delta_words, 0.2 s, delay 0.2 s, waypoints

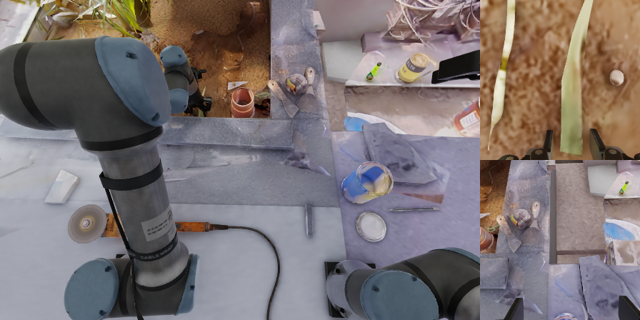R 376 335 285, 0 88 48, 100 2 -3, 88. L -178 848 547, 10 99 -1, 99 -10 6, 38. Camera 767, -1 93 37, 100 1 0

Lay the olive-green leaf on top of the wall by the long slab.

R right 0 L right 1 up 2 near 1 tipleft 1 close 38
